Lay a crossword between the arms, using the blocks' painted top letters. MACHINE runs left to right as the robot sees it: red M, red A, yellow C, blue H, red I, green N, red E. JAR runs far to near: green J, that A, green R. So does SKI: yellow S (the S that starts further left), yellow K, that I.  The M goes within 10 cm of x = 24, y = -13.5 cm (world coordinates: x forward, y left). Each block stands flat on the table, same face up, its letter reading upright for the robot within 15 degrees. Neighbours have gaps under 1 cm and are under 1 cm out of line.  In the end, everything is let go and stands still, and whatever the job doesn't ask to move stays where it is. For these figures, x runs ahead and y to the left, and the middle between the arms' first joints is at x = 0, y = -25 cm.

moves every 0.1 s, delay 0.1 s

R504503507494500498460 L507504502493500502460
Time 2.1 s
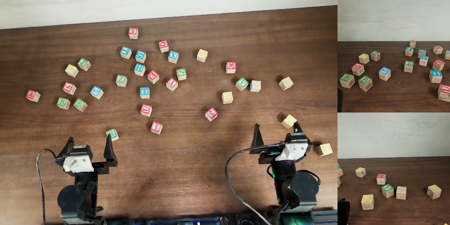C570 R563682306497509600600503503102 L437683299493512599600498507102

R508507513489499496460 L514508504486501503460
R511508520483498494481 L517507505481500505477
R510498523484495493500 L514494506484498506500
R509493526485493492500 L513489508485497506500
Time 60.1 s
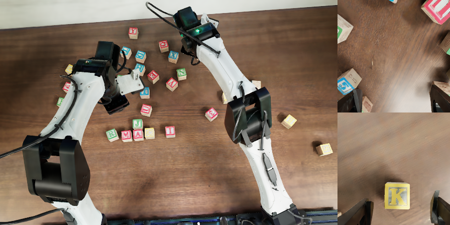C570 R520711383520587544591499460059 L448705334495599512544513411065

L489490520497529499500
L489492519497530498500
L490494518497529498500
L493495514499522497500
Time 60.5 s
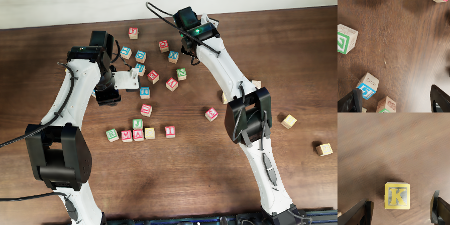C570 R520711383520587544591499460059 L445704338496600506519507402065

L494495513499520497500
L495494511498518497500
L494494513498518496500
L495495511500514496500
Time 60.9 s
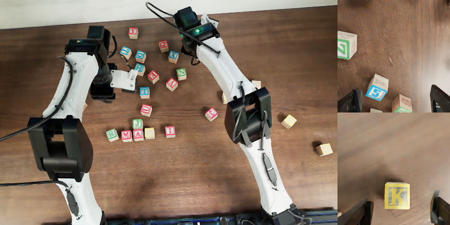C570 R520711383520587544591499460059 L442705340496600502499502400065

L494496511500513496500
L494495510499513496500
L494496511498514496500
L495497509499511496500
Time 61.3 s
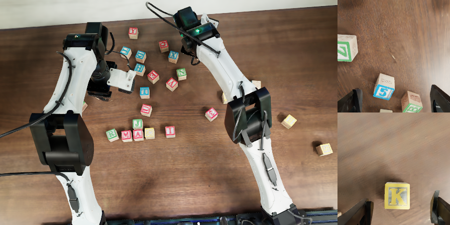C570 R520711383520587544591499460059 L441705342496600499487498401065

L497496507501507496500
L499495505502504496500
L499494505502502496500
L499494505502501496500
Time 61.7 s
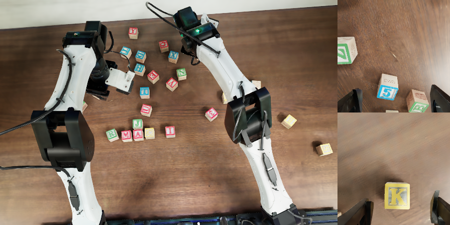C570 R520711383520587544591499460059 L440706343496600497480497402065

L499494505502501496500
L499495504502500496500
L500497502501500497500
L501498501
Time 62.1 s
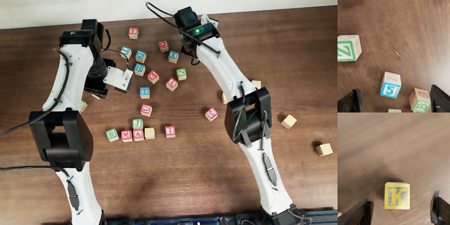C570 R520711383520587544591499460059 L439705344499600499479499402065

L502498501
hold
hold
hold
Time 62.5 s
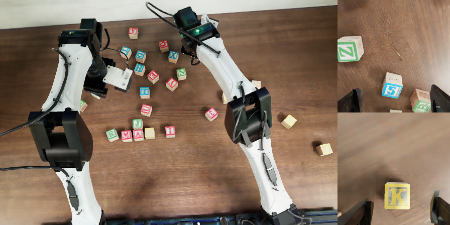C570 R520711383520587544591499460059 L440704344500600500479500402065

R502506503500501500509
R504512507500501500509
R503519507
R501526508
R499530506
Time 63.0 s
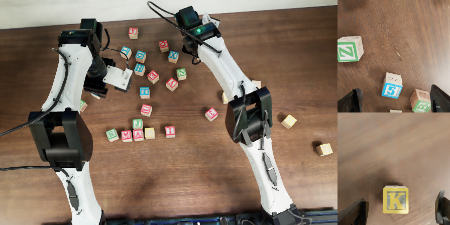C570 R521711384520587545591500459068 L440704344500600500479500402065

R499534501497500498500
R500532500497500498500
R500528500
R500522500
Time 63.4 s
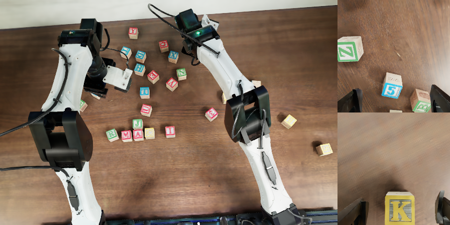C570 R521716386520587546591501459068 L440704344500600500479500402065

R500519499
R500518499
R500518499
R500517500
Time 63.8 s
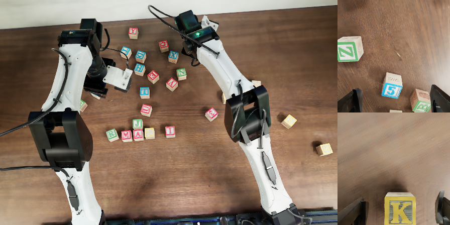C570 R521717386520587546591501459068 L440704344500600500479500402065

R500517500
R500514499498500499460
R500508500499500499460
R499501501501500500460
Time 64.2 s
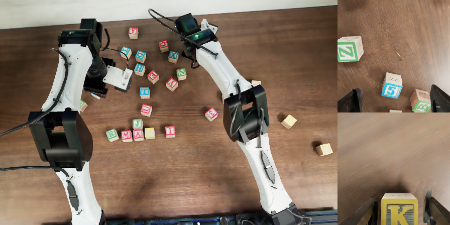C570 R521721385521588544591499459039 L440704344500600500479500402065

R499499501501500500470
R500485500502500500471
R500470500504500501471
R500456499504499501471
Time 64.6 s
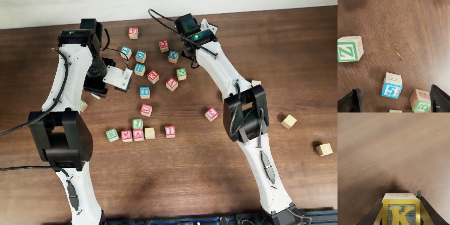C570 R521721386521587544591500459030 L440704344500600500479500402065

R500443498504498502490
R494432493505495502490
R487423491507493504490
R482429481506491504490
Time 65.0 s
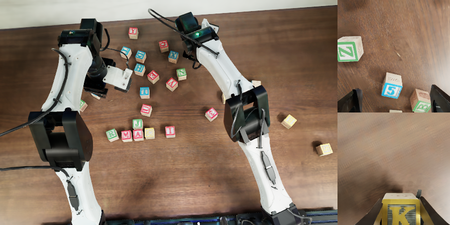C570 R523717382522588541592495460030 L440704344500600500479500402065

R475445470504490504490
R469467463502489503490
R466480461501488503490
R468482462501488504490
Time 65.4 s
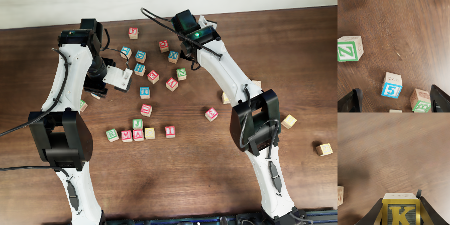C570 R518706374519588544595496468030 L440704344500600500479500402065

R470478464503489505490
R470474466504489505490
R469473465504489505490
R469475464503489505490
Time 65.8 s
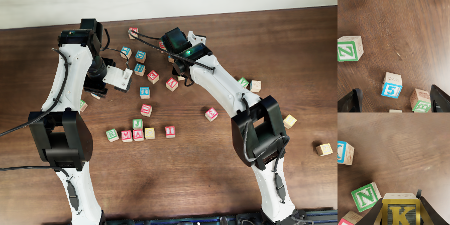C570 R511707362514588545597496478030 L440704344500600500479500402065

R470477464503489505490
R471478464503490505490
R471478464503490505490
R471479464503490505490
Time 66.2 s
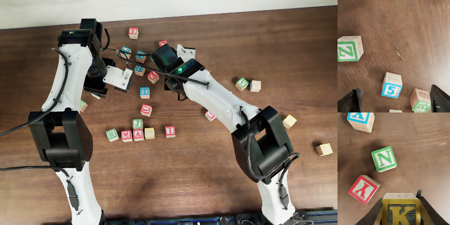C570 R504706352510588546599496487030 L440704344500600500479500402065

R471479464504490505490
R473483466503490505490
R477486469503492504490
R481487475502493504490
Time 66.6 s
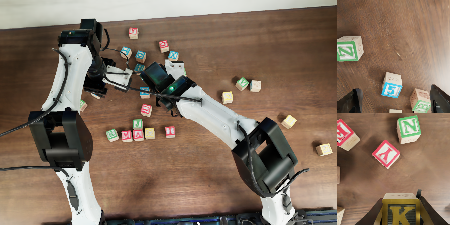C570 R496706340504588547600496499030 L440704344500600500479500402065

R485488480502495504490
R487488484503496504490
R488487486503496504490
R489486488503497504490
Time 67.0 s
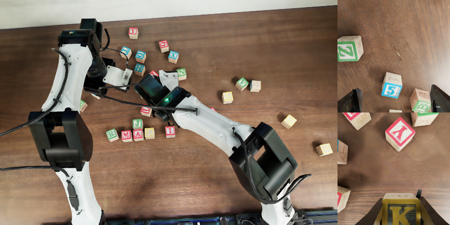C570 R492709334502589546600495504030 L440704344500600500479500402065

R491484491503498505490
R492485493504498505490
R493486494504499505490
R492488494503499504490
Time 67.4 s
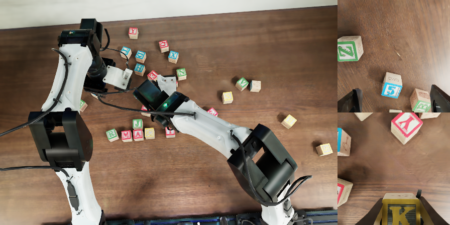C570 R491711332501589546600495506030 L440704344500600500479500402065

R492488494503499504490
R493486496503500504490
R495486496503500504490
R495485497503500504490
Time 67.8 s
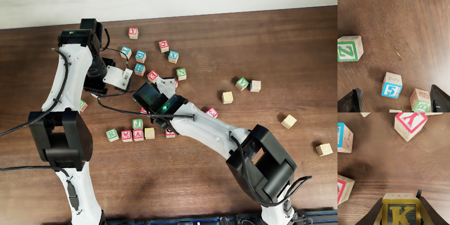C570 R491712331501588547600496507030 L440704344500600500479500402065

R495485497503500504490
R495484497503500504490
R495484497503500504490
R495485498503500504490
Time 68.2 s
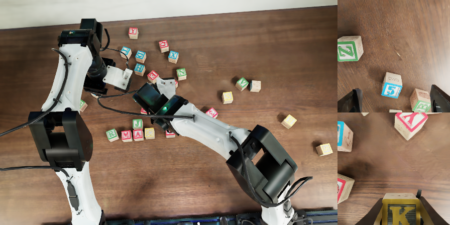C570 R490712331500588547600496507030 L440704344500600500479500402065

R496488500502501503490
R499495500
hold
hold
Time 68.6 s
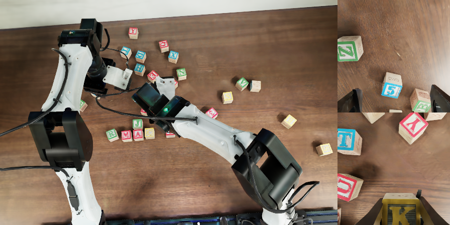C570 R489708330497587549600499507030 L440704344500600500479500402065

hold
R499506496
R498512491
R499520487
R501525485
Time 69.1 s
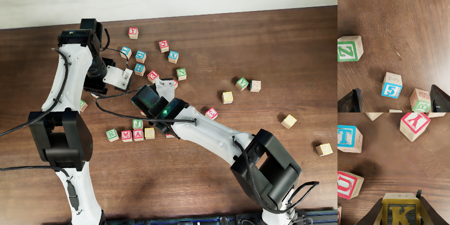C570 R489710329497587549600499507030 L440704344500600500479500402065

R502524487
R503522489
R502519492
R503518492
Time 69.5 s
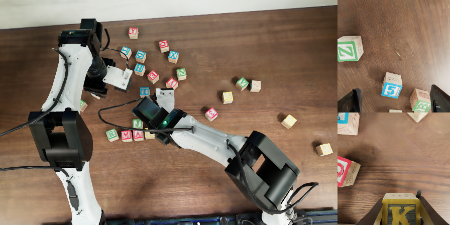C570 R489716325497587549600500507030 L440704344500600500479500402065

R502516494
R502514495
R502511497
R503511498
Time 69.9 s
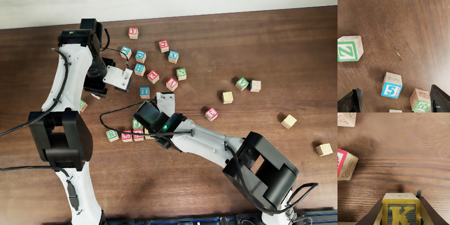C570 R489719323496587550600500506030 L440704344500600500479500402065

R503510498
R502509498
R502509498
R502509499
R502509499
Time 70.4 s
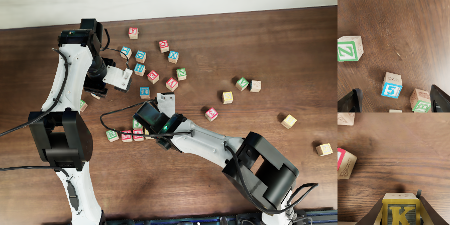C570 R489719323497587550600500506030 L440704344500600500479500402065

R502508499
R502508499499500498530
R501507499499500498530
R501504499499499499524
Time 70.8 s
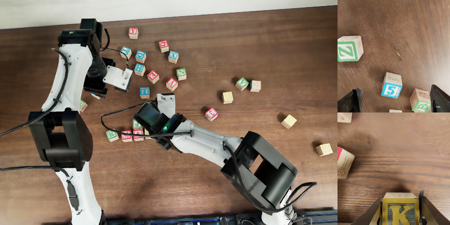C570 R489720323497587549600499506046 L440704344500600500479500402065

hold
R498486501501499502500
R495471503503499504500
R499457504500499504500
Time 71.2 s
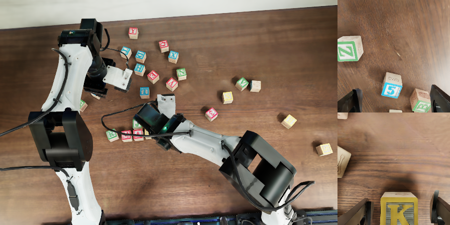C570 R490721322498587549600498506059 L440704344500600500479500402065

R501444506498499504500
R505439518497499507500
R511444526495499508500
R523459530492500506500 L505500505501501500482
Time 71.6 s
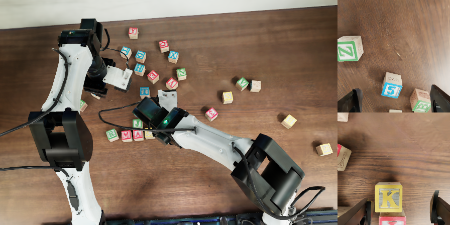C570 R493712322501590543600495506059 L440704344500600500479500402065

R525471530491498505500 L511500511502502499482
R524479529490497505500 L519501519504503498491
R524486528489496504500 L528503523505505498500
R525494527487496503500 L533503525506505497500
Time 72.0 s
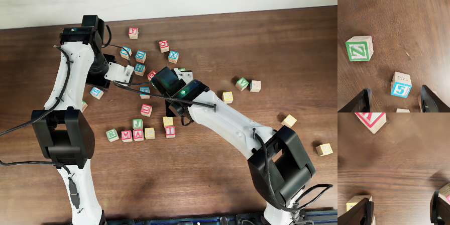C570 R503706330502594534600496504059 L441704348500600502478502402048

R526499526486496503500 L534502525506505497500
R525496527487496504500 L533502526506504496500
R525491528489496505500 L533503527506504496500
R523490527490496505500 L532505525506504496500
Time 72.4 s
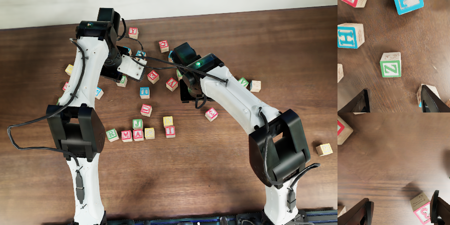C570 R515706339505598517600495504059 L451704357502600510472510405048

R521492524491496505500 L529506521505504496500
R516495520493497505500 L524505515503504497500
R513495516494497505500 L519506513503503497500
R510493513496497505500 L516508510503502497500
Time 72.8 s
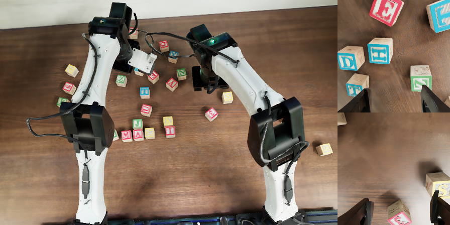C570 R524706346505600507600494505059 L458706365504599516468516407048

R508492513497498505500 L514509506501502497500
R508492511497499505500 L513508506501502497500
R506493510498499505500 L512509505501502498500
R506493509498499504500 L510509504
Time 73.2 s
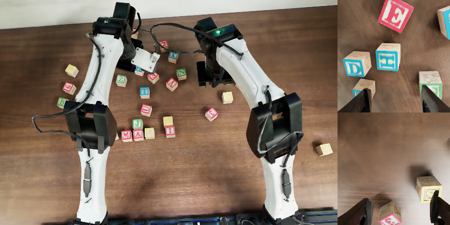C570 R527706348505600502600495506059 L460708367505598517467518407048

R506492508498499504500 L509509503
R506492509499500504500 L507512500
R506493508499500505500 L507513497498501499500
R504493506499500505500 L507510497
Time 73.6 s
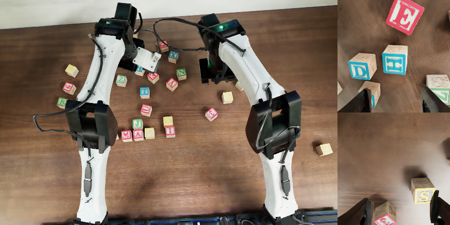C570 R529705350505600500600495507059 L461709369505598520467521408048

R502494505500500504500 L506510495497501499500
R500494504500500504500 L506509495497501499500
R500494504500500504500 L506509496497501499500
R499494504500500504500 L506509496497501499500
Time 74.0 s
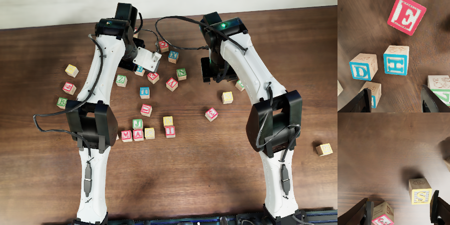C570 R530705350504600499600496507059 L462709369505598520467521408048

R499494503500500504500 L505508496
R500495503500500503500 L504504497
R501497501 L502501498
L501501498
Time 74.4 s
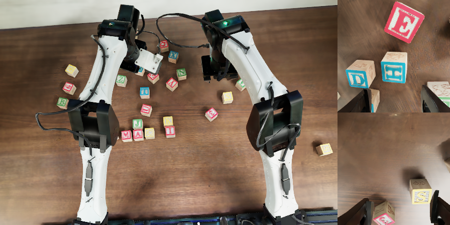C570 R530704351502600499600498507059 L463711368506598518466519408048

hold
hold
hold
hold
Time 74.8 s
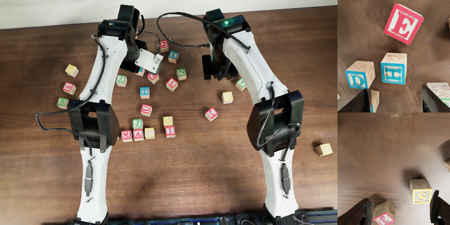C570 R529704351501600499600499507059 L463711368506598518467519408048

hold
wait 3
L501504502
L501509503
L502513503
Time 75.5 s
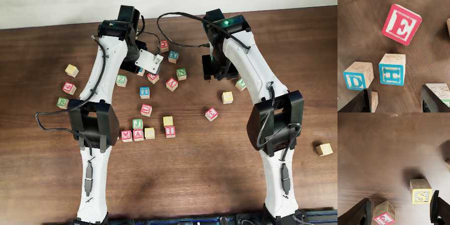C570 R530704351501600499600499507059 L463712368506598517466519408048

L501515504501499500500
L501513503
L500509503
L500503504
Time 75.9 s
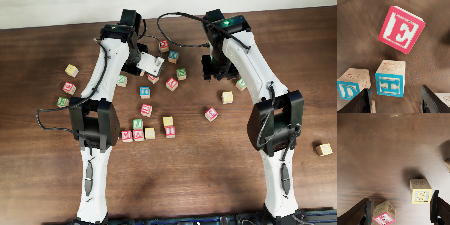C570 R530704351501600499600499507059 L464716368506598517467518407048

L500501504
L500501504
L500501504
L500501504
L499502503
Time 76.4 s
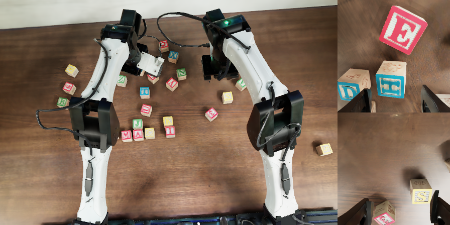C570 R530704351501600499600499507059 L464716368506598518467519407048

L499502502
hold
L499507502
L499512503
